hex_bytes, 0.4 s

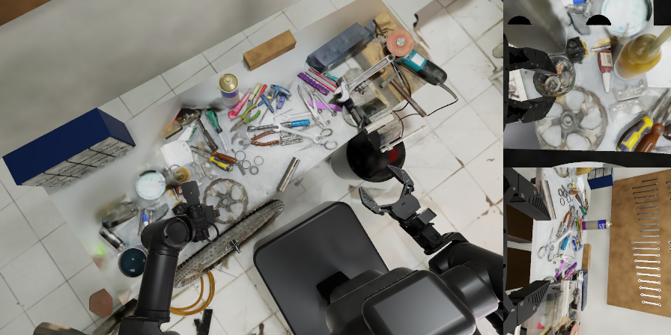R 391 955 71, -58 28 76, 79 -3 61, 108. L -161 1061 -76, -9 99 -6, 97 10 24, 47. Camera 1110, 0 100 9, 100 0 0

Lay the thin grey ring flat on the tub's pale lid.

8008008008008008000009259A76707C882E99A758
